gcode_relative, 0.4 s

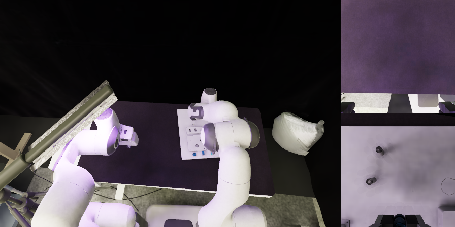R 656 -229 52, 1 0 -100, 8 -100 0, 11. L 328 243 305, 0 1 -100, -5 -100 -1, 78. Camera -102 -42 1215, 56 3 -83, 2 -100 -3

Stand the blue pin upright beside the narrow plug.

T1 G91 G1 X-0.2 Y0.1 Z0.0 A0.0 B0.0 C0.0 S0.0
